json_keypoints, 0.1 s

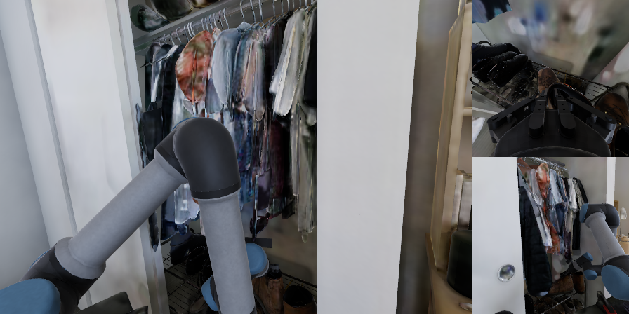R 616 -71 -66, 68 31 -67, 41 -91 -1, 12. Camera -26 -464 496, 79 59 -18, 59 -81 -6
{"arm": {"points": [534.8, -108.5, 14.4, 609.7, -57.0, -65.5, 622.7, -85.9, -65.7]}}

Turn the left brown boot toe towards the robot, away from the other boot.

{"arm": {"points": [536.8, -118.2, 15.3, 603.4, -57.6, -64.7, 615.1, -74.0, -64.8]}}
